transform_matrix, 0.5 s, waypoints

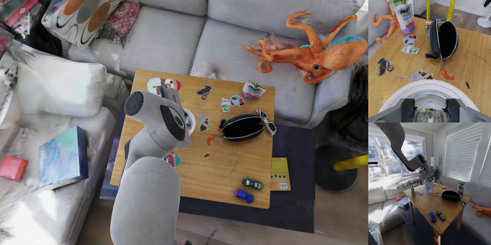R 630 38 149, 15 -48 -87, -95 -31 0, 33. Camera 341 21 1028, 30 2 -95, 8 -100 0
matrix: 0.267 -0.951 0.154 0.630 -0.824 -0.308 -0.475 0.038 0.500 0.000 -0.866 0.149; gripper: 0.033

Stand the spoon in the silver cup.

matrix: 0.270 -0.950 0.155 0.630 -0.823 -0.312 -0.475 0.038 0.500 0.001 -0.866 0.149; gripper: 0.044
